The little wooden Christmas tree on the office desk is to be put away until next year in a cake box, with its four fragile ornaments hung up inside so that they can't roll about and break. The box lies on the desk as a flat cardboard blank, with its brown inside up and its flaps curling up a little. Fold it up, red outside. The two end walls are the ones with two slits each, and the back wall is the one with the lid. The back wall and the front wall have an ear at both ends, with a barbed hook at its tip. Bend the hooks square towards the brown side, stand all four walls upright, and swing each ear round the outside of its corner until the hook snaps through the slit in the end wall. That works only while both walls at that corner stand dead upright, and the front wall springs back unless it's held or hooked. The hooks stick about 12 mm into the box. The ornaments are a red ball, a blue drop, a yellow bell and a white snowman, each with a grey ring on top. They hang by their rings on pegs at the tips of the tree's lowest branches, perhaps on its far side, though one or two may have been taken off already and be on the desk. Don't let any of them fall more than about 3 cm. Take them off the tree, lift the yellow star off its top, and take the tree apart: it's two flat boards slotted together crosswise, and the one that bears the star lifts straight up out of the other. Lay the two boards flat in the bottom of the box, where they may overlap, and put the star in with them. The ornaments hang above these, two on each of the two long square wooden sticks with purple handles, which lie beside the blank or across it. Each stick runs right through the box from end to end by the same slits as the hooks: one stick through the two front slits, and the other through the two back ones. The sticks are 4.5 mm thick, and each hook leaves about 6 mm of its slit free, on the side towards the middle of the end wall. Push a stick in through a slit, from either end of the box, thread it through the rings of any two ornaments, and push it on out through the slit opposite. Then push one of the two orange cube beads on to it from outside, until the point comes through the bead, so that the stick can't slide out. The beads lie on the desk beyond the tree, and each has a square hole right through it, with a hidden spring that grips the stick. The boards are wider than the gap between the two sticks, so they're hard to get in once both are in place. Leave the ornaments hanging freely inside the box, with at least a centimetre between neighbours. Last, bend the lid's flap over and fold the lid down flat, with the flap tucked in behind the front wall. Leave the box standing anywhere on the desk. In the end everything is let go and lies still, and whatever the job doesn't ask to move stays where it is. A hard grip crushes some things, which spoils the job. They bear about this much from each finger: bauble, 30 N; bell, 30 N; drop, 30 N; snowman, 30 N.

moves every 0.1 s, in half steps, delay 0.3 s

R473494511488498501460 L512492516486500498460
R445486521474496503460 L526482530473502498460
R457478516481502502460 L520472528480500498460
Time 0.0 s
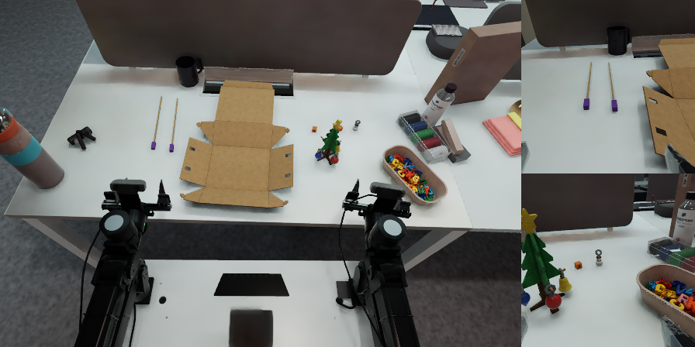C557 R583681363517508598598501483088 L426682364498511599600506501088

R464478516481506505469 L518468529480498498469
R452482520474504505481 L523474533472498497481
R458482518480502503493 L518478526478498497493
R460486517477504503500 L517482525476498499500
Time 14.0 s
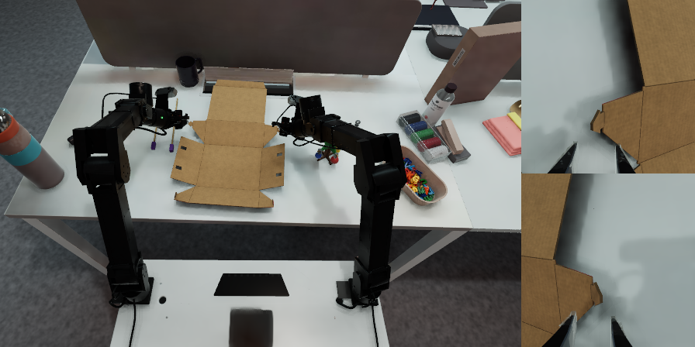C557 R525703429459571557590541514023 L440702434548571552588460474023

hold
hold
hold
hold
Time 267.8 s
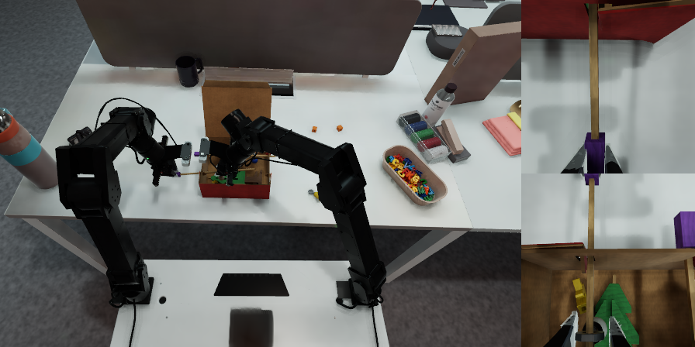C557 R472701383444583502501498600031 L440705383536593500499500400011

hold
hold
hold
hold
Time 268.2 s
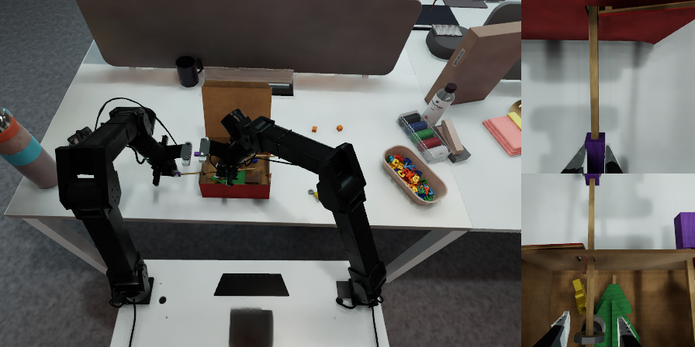C557 R472701383444583502501498600032 L440705383536593500499500400011

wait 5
R507472499
R512444499
R539444497497510492500
R566456496494518482500
R563480499494518482500
R566488499494520479500
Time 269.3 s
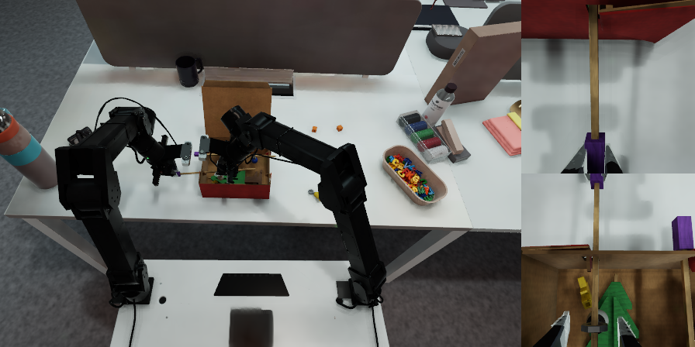C557 R473696383445583501501499600032 L440705383536593500499501400011

R573486499493522478500
R568486499494520479500
R573488499494520479500
R576486496493520478500
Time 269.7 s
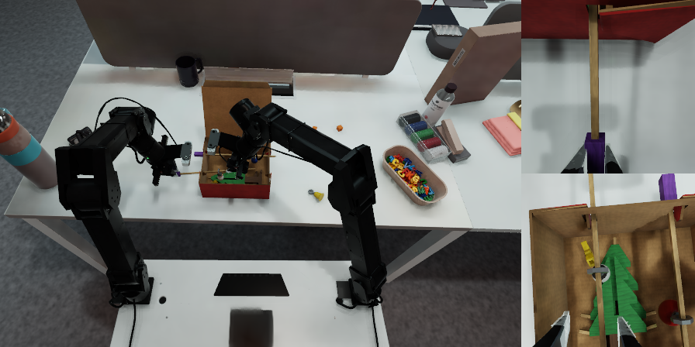C557 R485691382456590502512504599032 L440705383536593500499501400011

R569488497494520479500
R572494497494520479500
R579500496493522478500
R572502497494518479500
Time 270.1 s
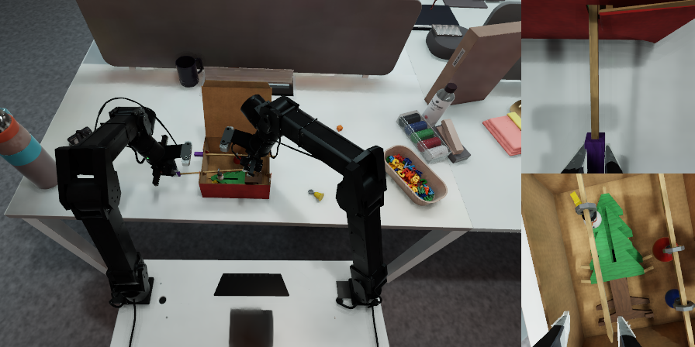C557 R496689381466594502522506597032 L440705383536593500499501400011

R572512497494518479500
R572520494493520478500
R570520495494520479500
R569524497495520478500
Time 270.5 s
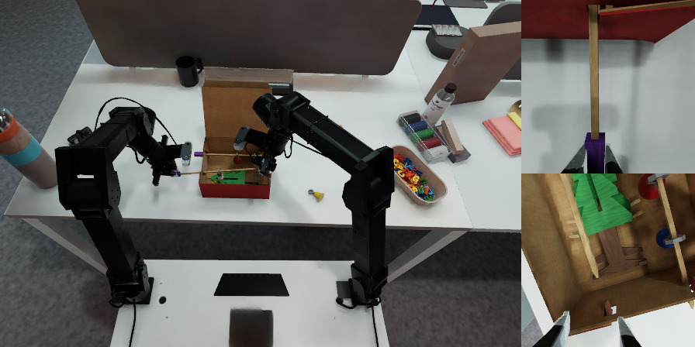C557 R509690380478598500534507594032 L440705383536593500499501400011

R570530495495518478500
R572534497495518478500
R573536499495520478500
R570534498495520478500
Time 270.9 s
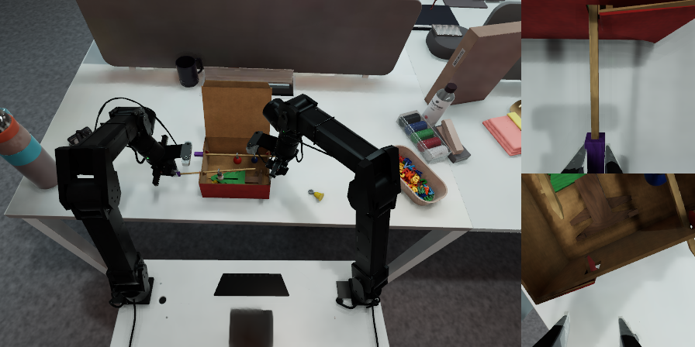C557 R521695379490599497545507589032 L440705383536593500499501400011

R566532499495518481500
R546520500497512487500
R538518500497510487500
R537518499497508487500
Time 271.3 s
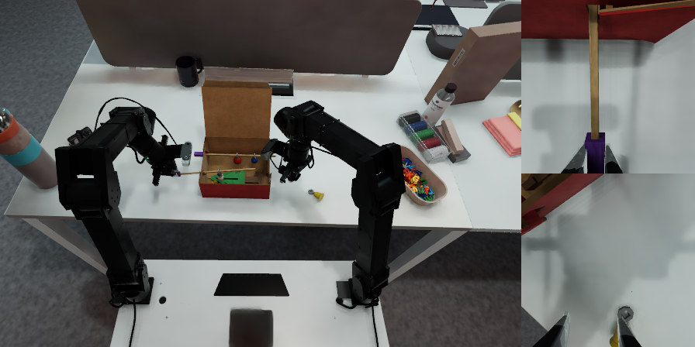C557 R532701378500600494554505584032 L440705383536593500499501400011

R539520497497510487500
R534518498499508488500
R528514500499506488500
R526512500498506491500
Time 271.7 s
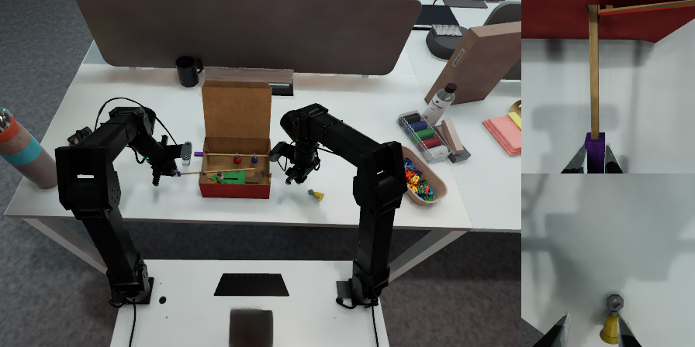C557 R538704378506599492559503580032 L440705383536593500499501400011

R524510499498506491500
R523510497498506491500
R523512497498504491500
R522510498498504491500
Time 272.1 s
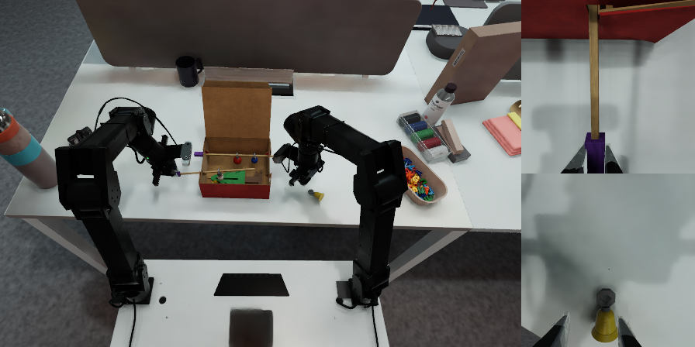C557 R542707378509599490562502578032 L440705383536593500499501400011

R517506499499504493500
R512502499501502494500
R512502499
R510500500
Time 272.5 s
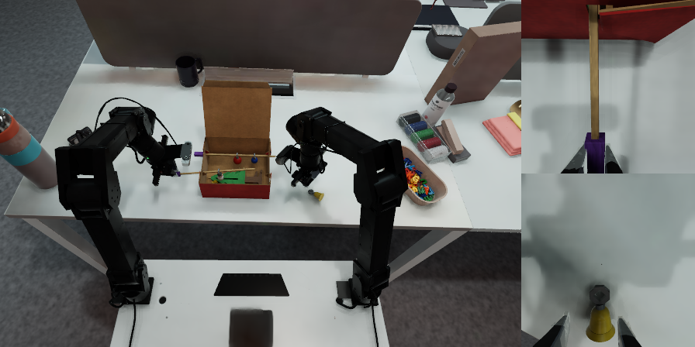C557 R544708378511599489564501577032 L440705383536593500499501400011

R510500500
R507498499
R506498498
R503498498
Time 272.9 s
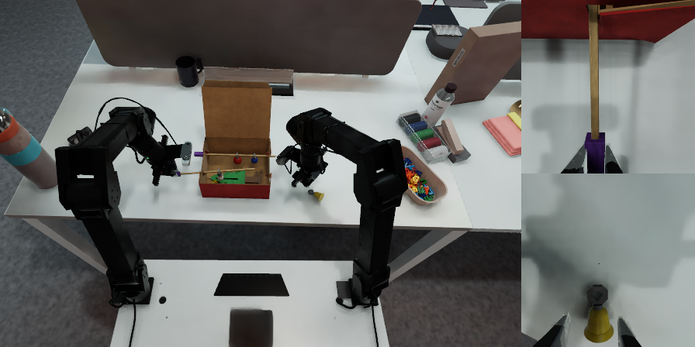C557 R545708378512599489564500577032 L440705383536593500499501400011

hold
hold
hold
hold
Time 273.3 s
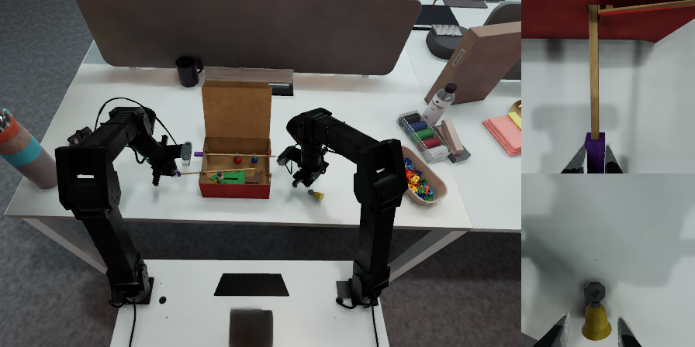C557 R545708378513599489564500577032 L440705383536593500499501400011

R503516498
R503530495
R503534498
R501526502501498502500
R501522504
R500522503
R500522500
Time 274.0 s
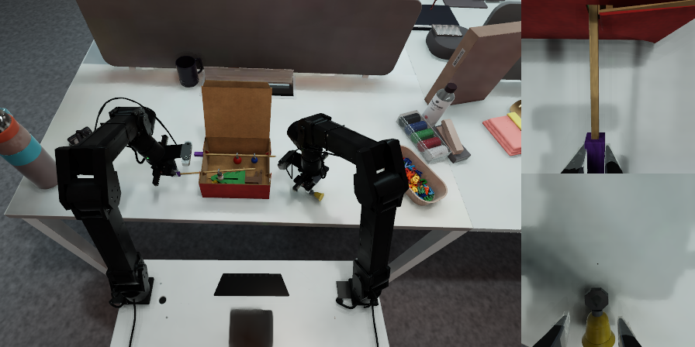C557 R546713376513598489565500576032 L440705383536593500499501400011

R500522500
R501520502
R500518503
R500512503
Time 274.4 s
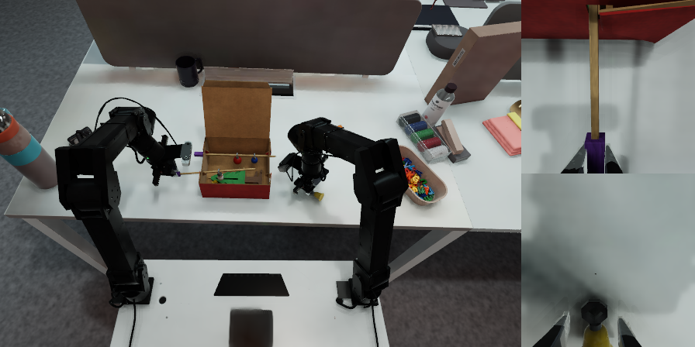C557 R546715376513598489564500576032 L440705383536593500499501400011

R498508501
R500506500500498500494
R498504501500498500494
R498504501500498500488
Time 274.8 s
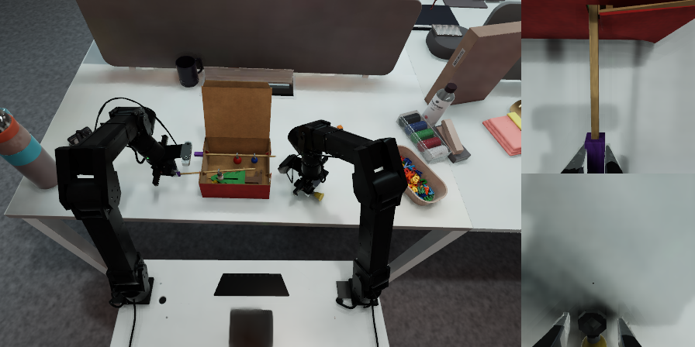C557 R547717376513599489564500576032 L440705383536593500499501400011

R498504501500498500488
R498502501500498500488
R498502501500500500492
R498502501500500500494
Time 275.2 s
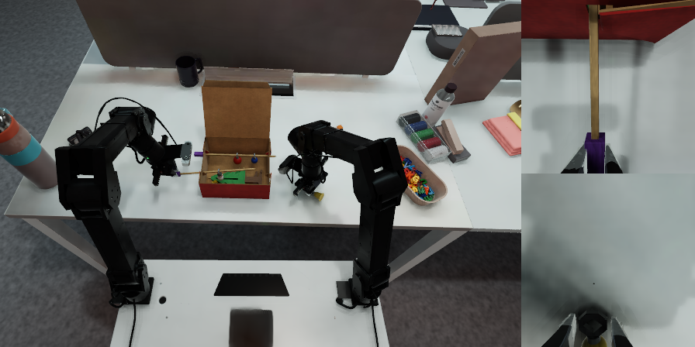C557 R547718376513599489564500577018 L440705383536593500499501400011

R500502503500500500494
R500502503500500500504
hold
hold
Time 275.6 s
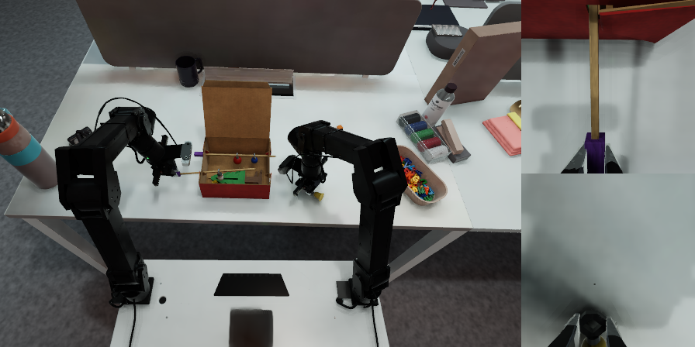C557 R547718376513598489564500577018 L440705383536593500499501400011

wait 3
R498472501 L523500500500500490490
R498444501 L546500500501500482490
R493434498502496509500 L564498500500500474490
R491438495505492516500 L565494502499500473490
R482454496508488529500 L542494502501500482490
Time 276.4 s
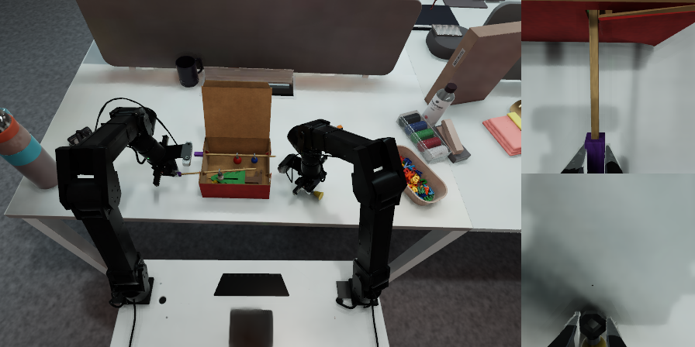C557 R546716377513599489564500577018 L442705383538593500499501400011

R476464499510486535500 L518498501500498490490
R473468501511484540500 L506500501
R470468504512484541500 L504498502
R470468504515484542500 L504498502
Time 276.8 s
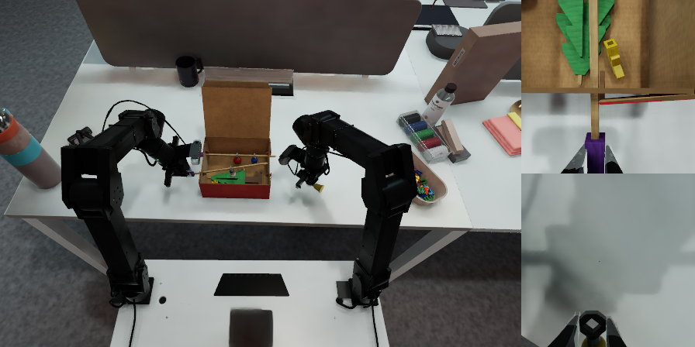C557 R544707378502600494560503580018 L451704383549587500499501400011

R468468502515482542500 L504498502
R467466503514482543500
R467466503514482543500
R467464503514482543500
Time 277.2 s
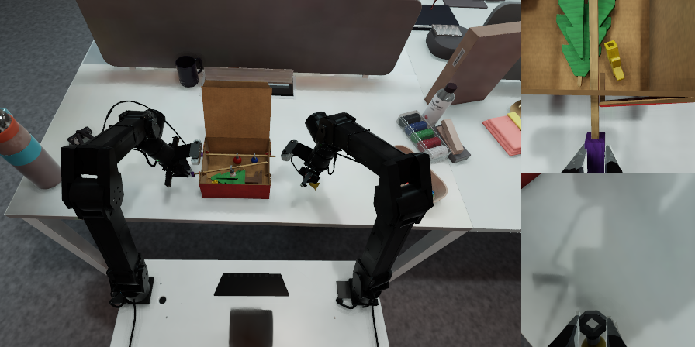C557 R540702378476597502550510586018 L452704383549587500500501400011

R467464503515482542500
R466464502516482543500
R467462500515482544500
R467460503515482544500
